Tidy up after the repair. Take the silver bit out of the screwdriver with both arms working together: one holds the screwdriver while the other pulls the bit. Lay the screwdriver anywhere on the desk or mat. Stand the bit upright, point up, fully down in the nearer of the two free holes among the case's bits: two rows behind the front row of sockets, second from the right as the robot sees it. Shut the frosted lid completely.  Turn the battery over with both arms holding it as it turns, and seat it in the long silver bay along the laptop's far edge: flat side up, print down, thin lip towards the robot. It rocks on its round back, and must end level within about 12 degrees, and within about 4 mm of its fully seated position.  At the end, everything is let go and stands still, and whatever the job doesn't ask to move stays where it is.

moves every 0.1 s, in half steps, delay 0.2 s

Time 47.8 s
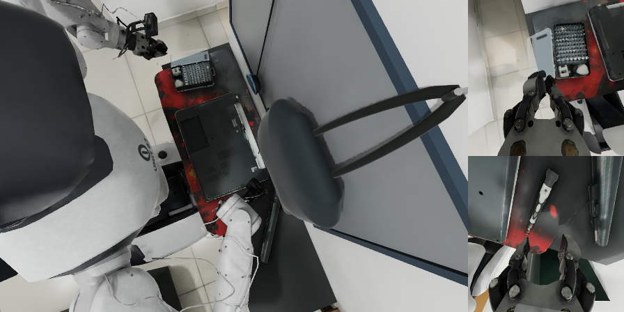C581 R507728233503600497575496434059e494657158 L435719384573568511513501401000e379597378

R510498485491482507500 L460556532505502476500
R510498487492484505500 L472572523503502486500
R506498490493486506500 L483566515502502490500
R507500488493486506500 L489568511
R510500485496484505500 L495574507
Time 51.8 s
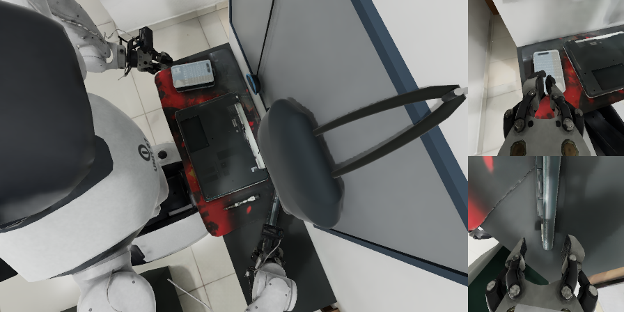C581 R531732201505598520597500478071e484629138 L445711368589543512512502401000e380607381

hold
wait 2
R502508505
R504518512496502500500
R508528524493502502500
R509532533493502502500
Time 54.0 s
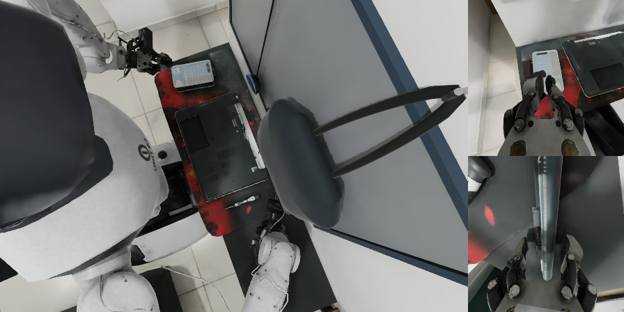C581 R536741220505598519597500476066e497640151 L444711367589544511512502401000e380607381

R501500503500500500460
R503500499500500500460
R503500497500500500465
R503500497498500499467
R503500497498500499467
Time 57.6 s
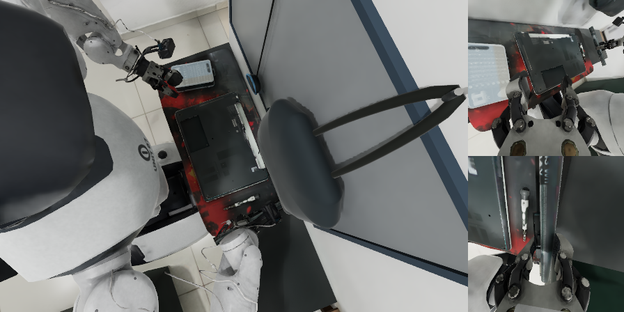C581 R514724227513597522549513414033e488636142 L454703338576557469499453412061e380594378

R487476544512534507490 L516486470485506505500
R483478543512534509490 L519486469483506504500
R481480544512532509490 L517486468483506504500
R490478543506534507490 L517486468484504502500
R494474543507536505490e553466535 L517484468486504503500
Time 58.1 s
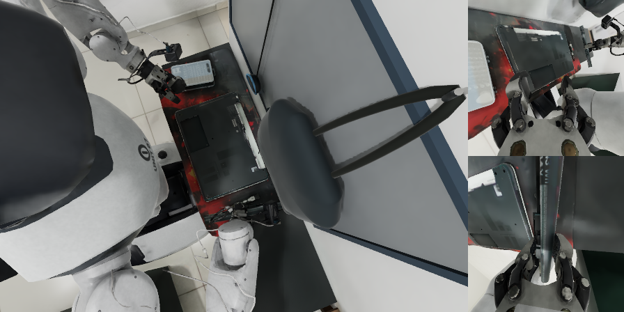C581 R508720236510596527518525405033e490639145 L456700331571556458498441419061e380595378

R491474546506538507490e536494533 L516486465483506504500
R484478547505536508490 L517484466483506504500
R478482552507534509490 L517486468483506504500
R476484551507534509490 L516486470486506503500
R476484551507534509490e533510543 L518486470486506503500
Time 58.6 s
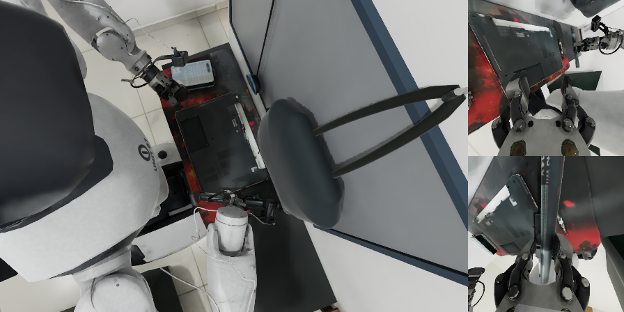C581 R505716246512595527484529406033e501635153 L459698323566553447498431428061e380598379

R476484551507534509490e533504547 L516486470483506504500
R480484546505532508490 L516486470483506504500
R477484547505532508490 L516486470486504503500
R477484547505534508490 L518484470486504503500
R475486548505534510490 L516486470483506504500
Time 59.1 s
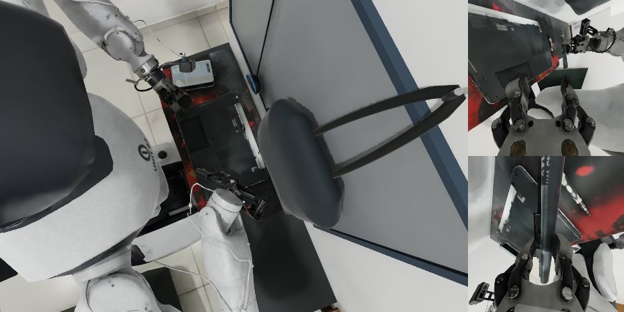C581 R499713257512595528452530418033e507639163 L462695316560549437499422438061e381603380

R478488545505532510490 L515486472486506503500
R483488538505526508490 L513488477489504502500
R485490528504520506490 L512490481490504503500
R491492518501512503490 L509494488
R492494516501510503490e513490522 L509494493496500499500
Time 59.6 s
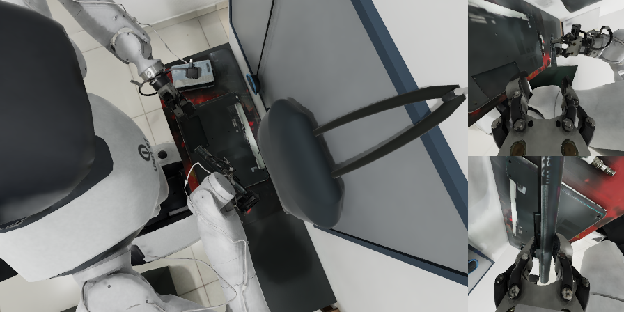C581 R494711267512595529429528436033e511644174 L464693309555543429500415448061e381608381

R494494515503512503490e513486522 L507494492496500500500
R494492515503510503490 L506494490493502502500
R495494513501508503490 L506494490
R495494513501508503490 L507494492496500500500
R493494512501508503490e511486521 L507494492
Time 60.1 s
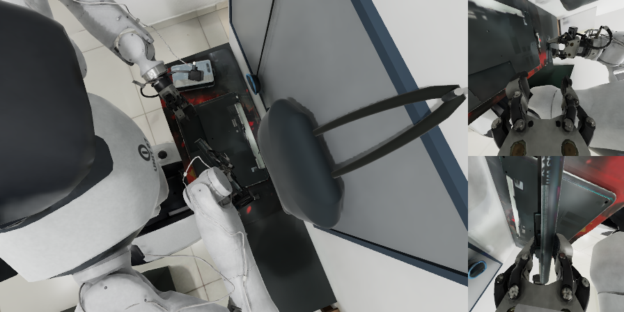C581 R492710271512595529422527444033e513644179 L465692307554541426501413451061e382611382

R493494512501510503490e513480522 L505494491496502500500
R498492510 L505494493
R500494506 L506496496
L505496498
L504496500
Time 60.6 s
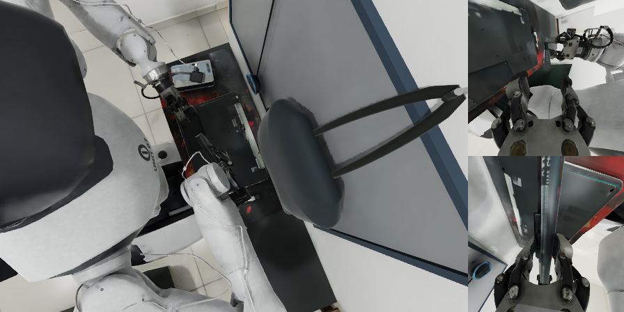C581 R491709273512595528418525449033e515642183 L466691305553540425501411454061e382613382

L503496499
L503498499
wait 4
L510508487
L519516473
L529520460
L533524455
L521514467
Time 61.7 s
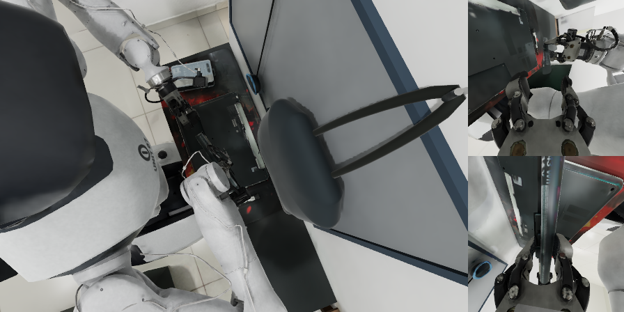C581 R491709274512595528418526449033e515642183 L469693301553540425501411454061e383618382

L519512473
L518514475
L519512473
L510508485
L507508488
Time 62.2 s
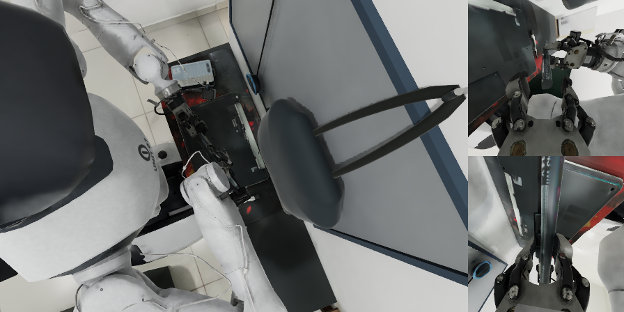C581 R491709274512595528418526449033e515642183 L474697293553539425501411454061e387631381

L507510488
L510508487
L509506488
L506506490
L504508491
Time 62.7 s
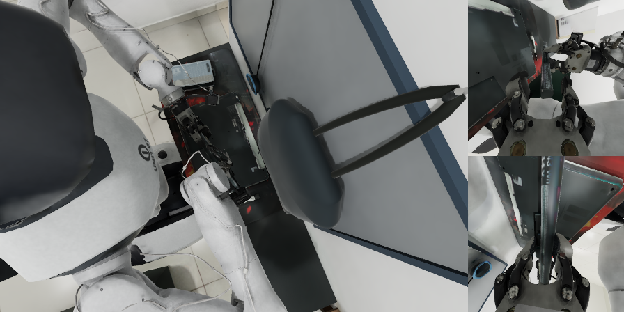C581 R491709274512595528418526449033e515642183 L477699290553539425501411454061e388636380

L504508491
L504506491
L502504494501500498460
L500502500501500498460
L499502502500500500460
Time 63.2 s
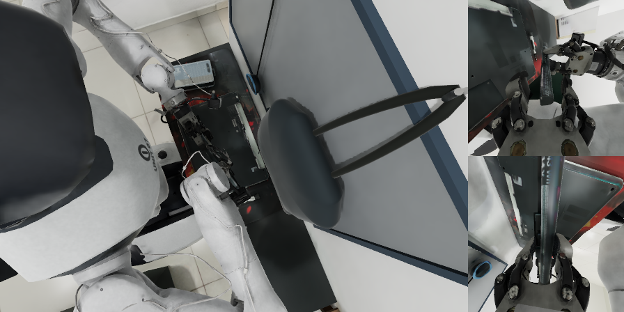C581 R491709274512595528418526449033e515642183 L479700288553539425500411454056e390639380

L498502499500500500469
L497504501501500503479
L497504501501500503479
L499504502500500500479
L499502502
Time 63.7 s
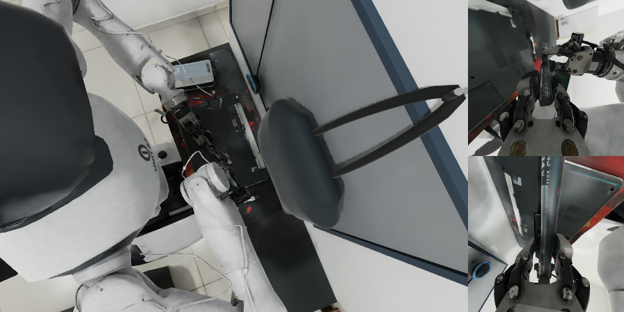C581 R491709274512595528418525449033e515642183 L479699288553539425500411454022e390639380

hold
hold
hold
R500500500500500500540
R500500500500500500540
R500502500500500500534
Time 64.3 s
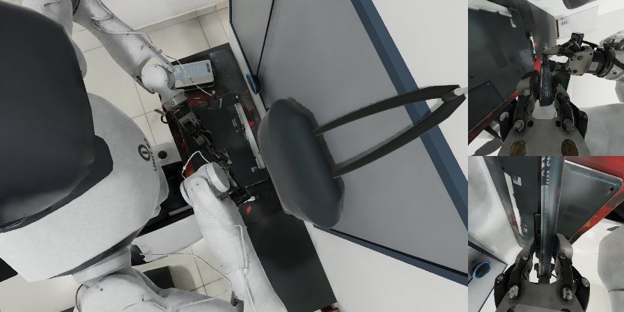C581 R491709274512595528418525449035e515642183 L479700288553539425500411454022e390639380

R499502497500500500514 L502492494
L502492494
L501494496
L501496496
hold
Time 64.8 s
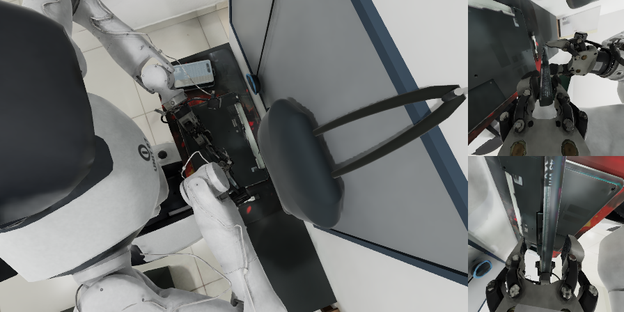C581 R491709274512595529418526449071e515642183 L478701288553540425501412453022e390639380

R503486493
R505472487
R520460471503496503500
R530458456506492507500e483450416
R534464457506496507500e478454419
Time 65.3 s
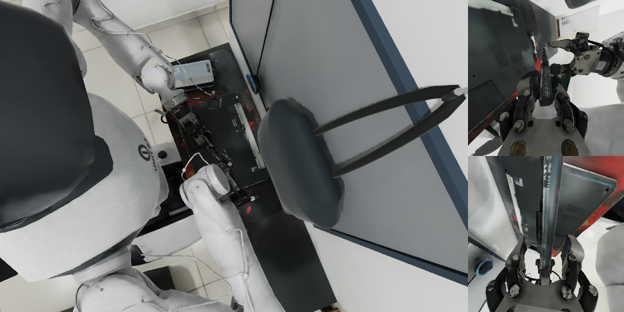C581 R491706271510595529418525448071e514640179 L478700288553539425500411454022e390639380

R536474452508494507500
R536480445512490513500
R542484435511492515500
R533488455507496509500
R532488457511492504500
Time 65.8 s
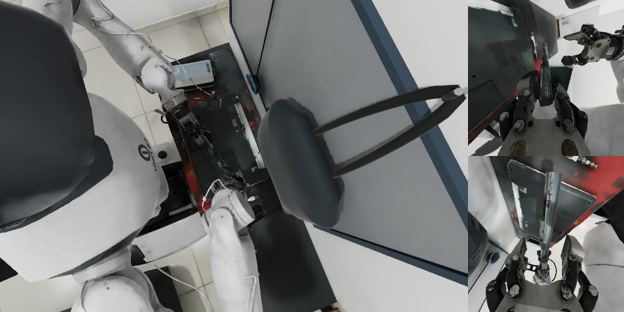C581 R498699259498593537421521442071e506631158 L478700288553539425500411454022e390639379

R532484450519484505500
R535488447515490506500
R529490453518486503494
R523486457526478499494
R522490455526480495500 L499494504497502501490
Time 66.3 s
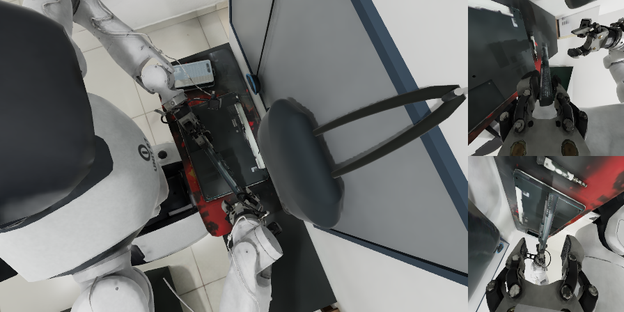C581 R505695248487587548427525436071e491627143 L478700288553539425500411454022e390639380

R515492461526480493500 L498490506493504502490
R508492469529478492500 L499486513489504502490
R507494471527480491500 L499486519486506503490
R503496475527480491500 L498486521486506503490
R502496479528480489500 L498486521485506501490
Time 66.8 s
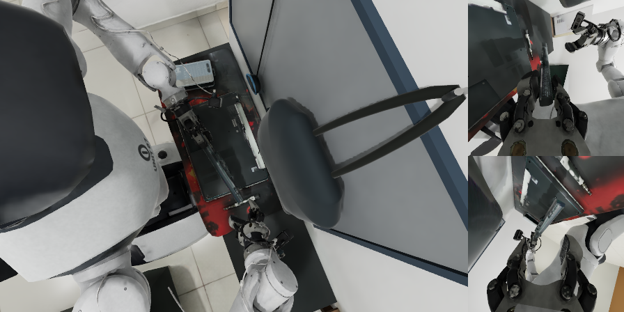C581 R508692239480573566444547431066e480624136 L478697288550534420499408460022e390638380

R498496482528482487500 L498486521484506502490
R496496483528484487500 L498486521486506503490
R492496486528484487494 L499484519487506501490
R493496491530484488494 L499484519484508502490
R489496496530486488500 L499484519484508502490
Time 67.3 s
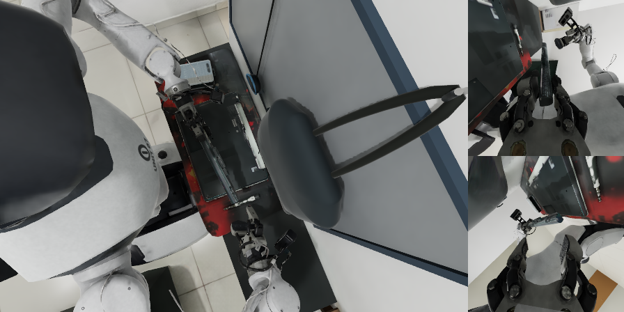C581 R508689236475555579463571439065e476623134 L477692292544522413499403475022e390638380

R488498498531488486500 L501484520484506502490
R484498502531490486500 L500484517484506502490
R481500505531490486500 L500484517484506502490
R477498508531490486500 L500482517484506502490
R477498510533492487500 L500484517485506501490
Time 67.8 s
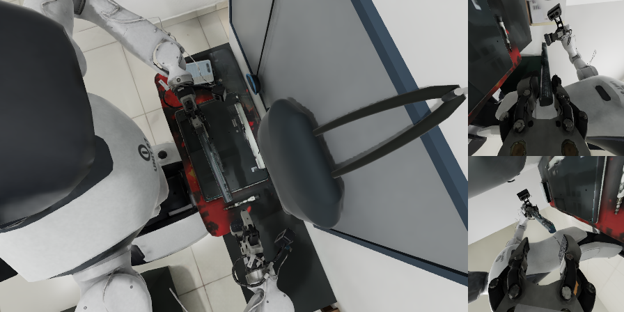C581 R506687236471533590481590460061e476624134 L476687296538509408499401490022e392639380

R479498511530492488500 L500492511491504501490
R482500508524494492500 L502500507
R486500508520494493500
R490502503510496497500
R492500505510498497500
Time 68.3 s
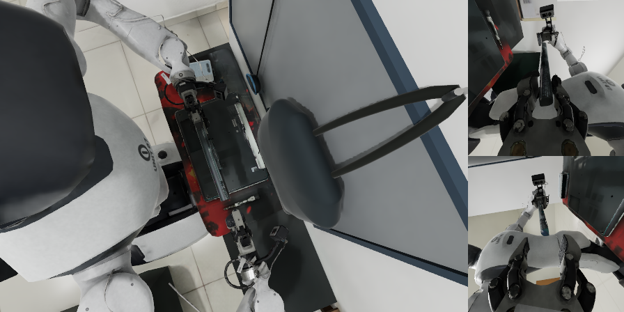C581 R501686238468512594494599485061e480627136 L475684298534501406499400498022e393640380

R492498505514498492500
R489500506516496493500
R491500507516496493500
R492500505510498497500
R495502502
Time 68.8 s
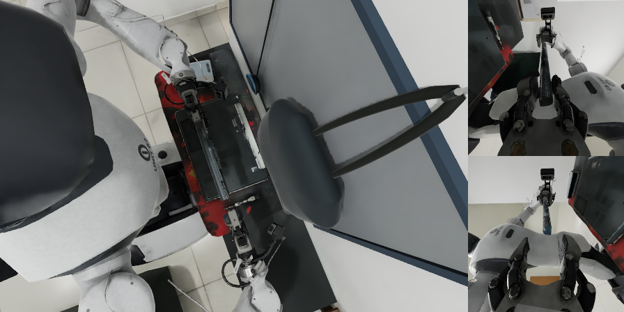C581 R499685240465502594501600498061e483629138 L476684298534501406500400498022e393640380

hold
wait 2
R498500512
R492500525
R482500540
R477498549
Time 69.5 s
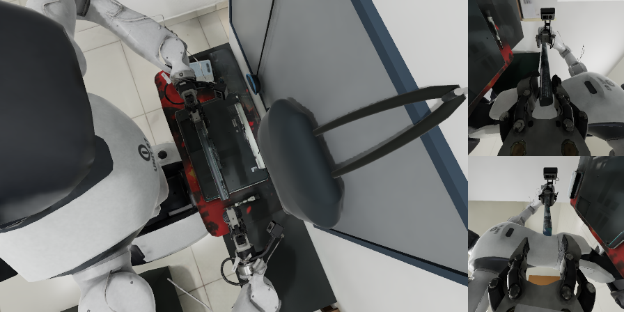C581 R498685242465500594501600500061e485630139 L476684298534502406500400498022e393640380

R483498532
R487498527
R488502532
R483498534
R490500520
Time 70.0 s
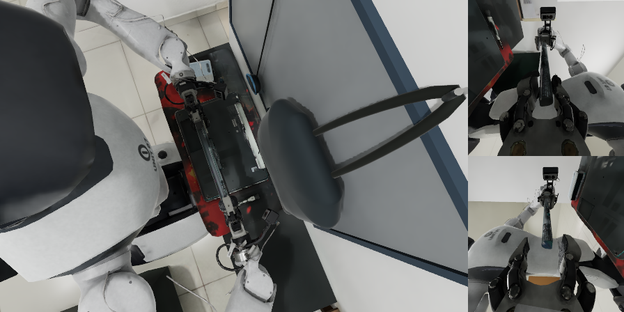C581 R495685250465500594501600500061e487632141 L476684298534502406500400498022e393640380

R492500514
R494500517
R492500516
R492500514
R492500514
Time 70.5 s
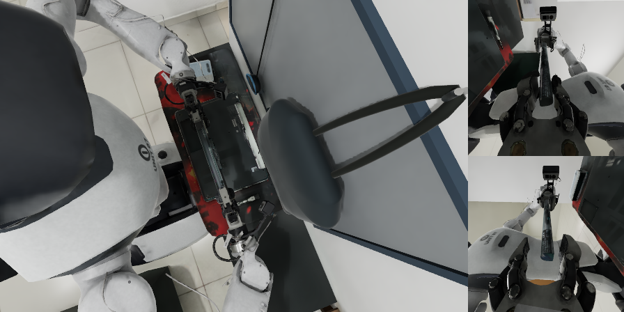C581 R493685256465500594501600501061e489634143 L476684298534502406500400498022e393640380

R492500514
R495500513e499514502
R496500509e496512500
R496500505500500500460
R497500501500498500460
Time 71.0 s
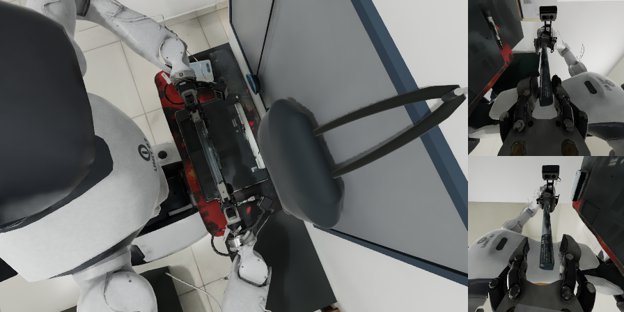C581 R491685259465500594501600500061e490635144 L476684298534502406500400498022e393640380

R500498500500500500460
R500500500500500500471
R500498500501500498479
R500498500501500498479
R500498500500500500479
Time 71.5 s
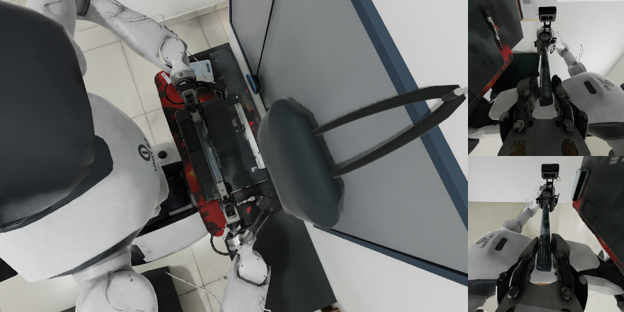C581 R491685259465500594501600500022e490636143 L476684298534501406500400499022e393640380

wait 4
R500500500504500491490 L498500499504500491490
R500500500507500481490 L500500500507500481490
R502500501512500468490 L500500500512500468490
R500500500516500459490 L500500500516500459490
R500498500520500454490 L500500500518500453490
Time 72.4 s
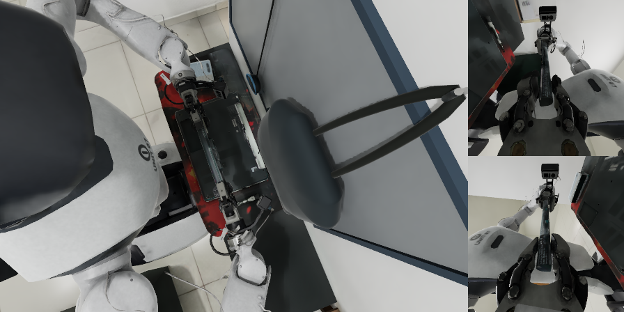C581 R491685259464501593512599504022e489636143 L476684298534502406489401494022e393640380

R500498500521500450490 L500500500518498449490
R499498502519500450490 L502498501518498449490e482520486
R501498503519500450490 L502498501518498449490e477526482
R500498500522500448490e485514494 L502496501518498449490
R498498499521500450490e483516494 L502496501518498449490
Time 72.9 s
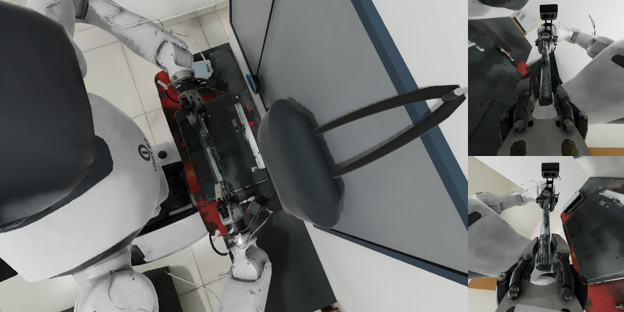C581 R491685259464501593554582520022e488637143 L476685298535503406447418478022e390642378

R498498499521500450490 L503496499518500449490
R500498500521500450490 L502496501516500448490
R499498502522500448490 L502496501516498448490
R497498501521500450490 L502496501518498449490
R497498501521500450490 L502496501518498449490
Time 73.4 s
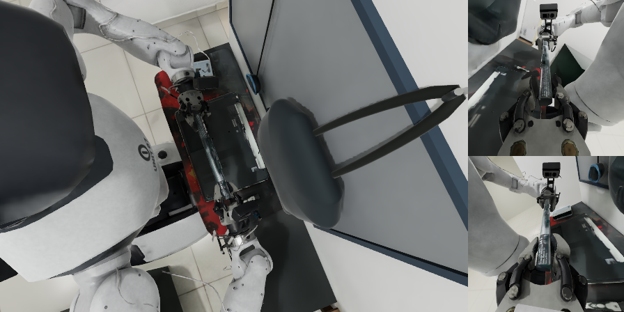C581 R492685259464501593585542532022e486639142 L476685298536503407416458466022e386648374

R498498499522500448490 L502496501516498448490e493510491
R498498499522500448490 L502496501516498448490e503496503
R497498501519500450490 L500496500518500447490
R497498501519500450490 L502496501518500447490
R496498500522500448490 L502496501518500447490
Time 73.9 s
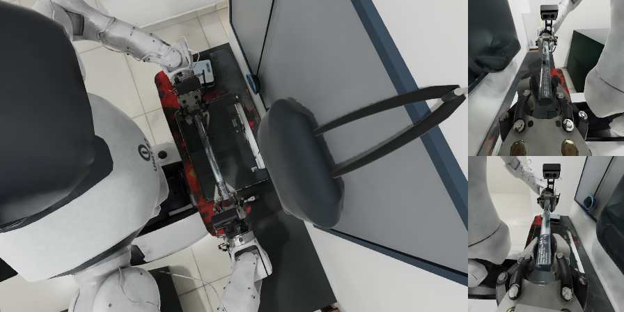C581 R492685259464501593593491535022e485640141 L477685298537502407407508463022e383652371

R496498499522498448490 L500496500518500449490
R496498499519498450490 L500496500518500449490
R498498499519500450490 L502498501518500449490
R498500499520500448490 L500498500518500447490
R496500499520498448490e490510498 L501498498518500447490
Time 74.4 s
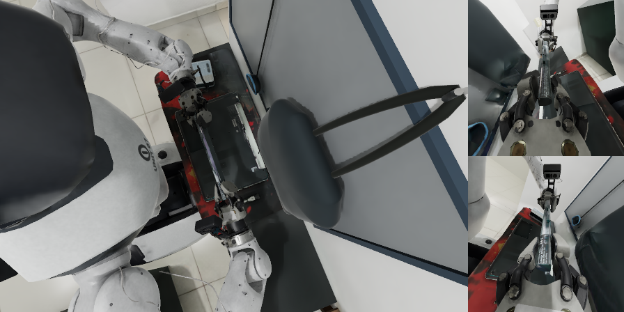C581 R492684259465501594577443529022e484640141 L477685299537501407423557470022e383652371

R496500499520498448490e490510498 L501498498518500447490
R496500500522500448490 L500498500520498448490
R497500501521500450490 L500498500518498449490
R497500501519500450490 L502498501518500449490
R499500502520500448490 L502498501518500447490
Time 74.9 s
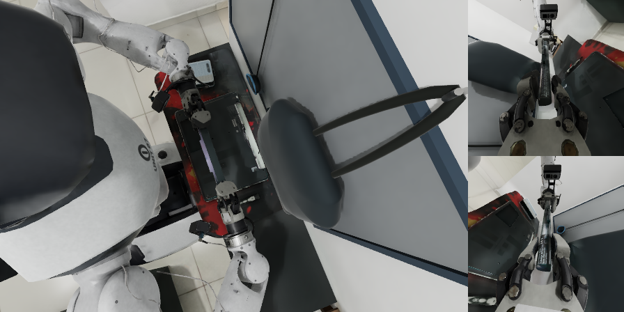C581 R491684259465501594539409515022e483641141 L477684298537500407461591484022e382653370

R497500501518500453490 L502498501516500453490
R497502501515500461490 L500498500513498460490
R497502501508500479490 L500498500508498479490
hold
hold
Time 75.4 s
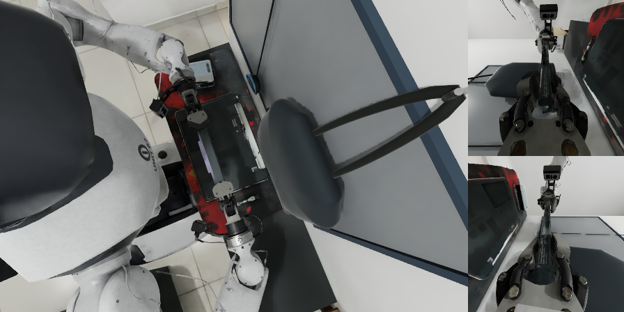C581 R491684259465501594500400501022e482641141 L477684299537499407500600499022e381655368

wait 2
L502498501498500499540
L502498501498500499540
L500498500500500500536
L500500500500500500516
hold
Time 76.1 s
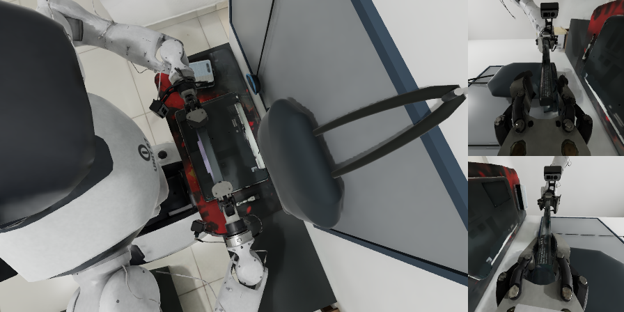C581 R491684259465501594499400500022e482642141 L477684299537498407501600499053e381655368

hold
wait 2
L500500500486500535500
L500500500473500571500
L498504499467502590500
L498504499464502598500
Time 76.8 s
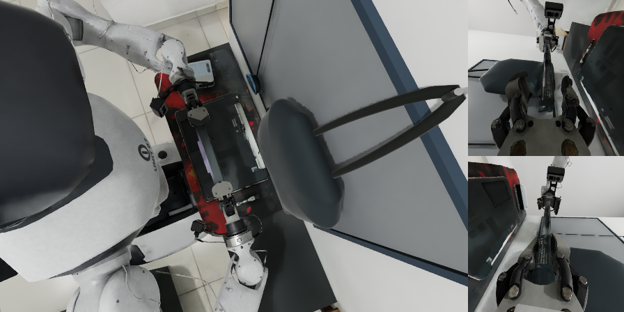C581 R491684259465501594499400500022e482642141 L478683299538498408483598491062e381654368

L497502501464500600500
L497502501464500600500
L496502499464502598500
L496502499465502596500
L496500499489500556500
